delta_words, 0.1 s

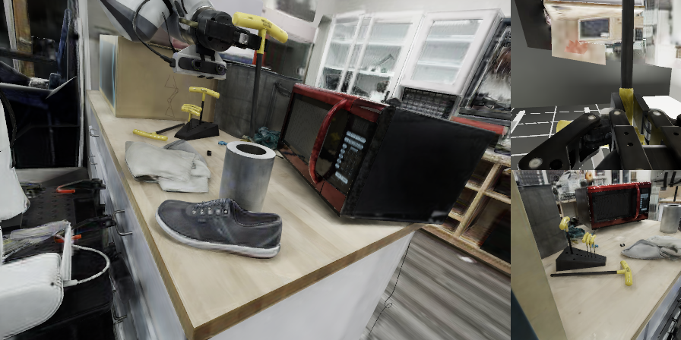R -3 -48 500, 69 11 -72, 72 0 69, 16. Camera 297, 7 36 93, 98 -19 0

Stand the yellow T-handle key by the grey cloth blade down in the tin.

R left 1 down 9 near 1 tipaway 0 close 15
